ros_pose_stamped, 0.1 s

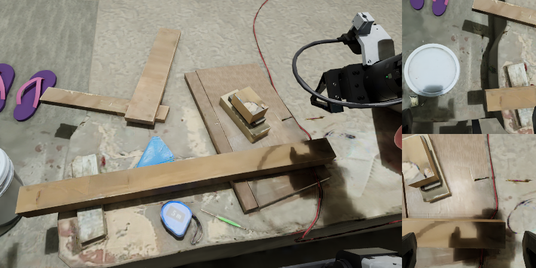R 300 -322 239, 46 4 -89, 9 -100 0, 85. L 270 351 316, 46 -1 -89, 0 -100 2, 98. Camera 54 -4 559, 50 -14 -85, -14 -99 8
right_pose: {position: {x: 0.3003, y: -0.3221, z: 0.2390}, orientation: {x: -0.971, y: -0.042, z: -0.235, w: 0.010}}
right_gripper: {position: 0.0846}
left_pose: {position: {x: 0.2705, y: 0.3509, z: 0.3161}, orientation: {x: 0.971, y: 0.002, z: 0.238, w: 0.008}}
left_gripper: {position: 0.0982}

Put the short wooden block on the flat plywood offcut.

right_pose: {position: {x: 0.3016, y: -0.3206, z: 0.2346}, orientation: {x: -0.971, y: -0.044, z: -0.234, w: 0.014}}
right_gripper: {position: 0.0850}
left_pose: {position: {x: 0.2704, y: 0.3509, z: 0.3162}, orientation: {x: 0.971, y: 0.002, z: 0.239, w: 0.008}}
